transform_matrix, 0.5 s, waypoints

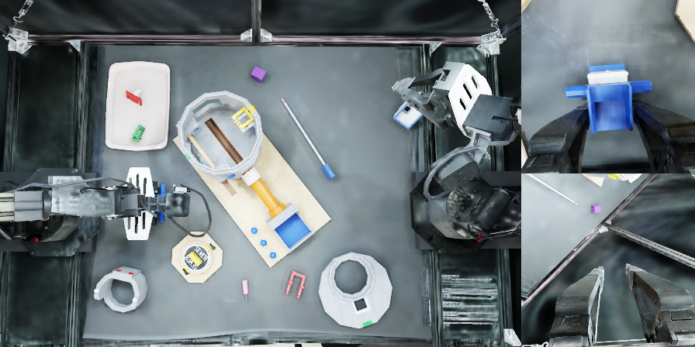R 179 -220 350, 39 57 -72, 26 68 68, 24. L 20 245 28, 0 -7 -100, -100 1 0, 39. Camera 7 6 846, 10 -2 -99, 0 -100 2
right matrix: -0.884 0.260 0.389 0.179 0.454 0.681 0.574 -0.220 -0.116 0.684 -0.720 0.350; gripper: 0.024
left matrix: -0.008 -1.000 0.001 0.020 -0.997 0.007 -0.075 0.245 0.075 -0.002 -0.997 0.028; gripper: 0.039

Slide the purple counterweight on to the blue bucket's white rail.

right matrix: -0.884 0.259 0.390 0.179 0.453 0.681 0.575 -0.220 -0.116 0.685 -0.720 0.350; gripper: 0.025
left matrix: -0.015 -1.000 -0.006 0.020 -0.997 0.016 -0.076 0.244 0.076 0.004 -0.997 0.027; gripper: 0.055
